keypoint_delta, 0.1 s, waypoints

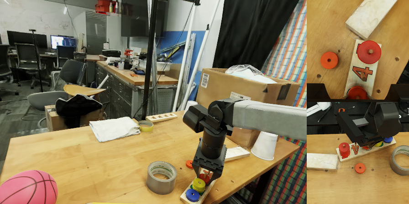R 198 380 423, 19 91 36, 89 0 -46, 31. Camera 409, 3 32 95, 100 -10 0

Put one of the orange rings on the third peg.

R500502500510501494493501502
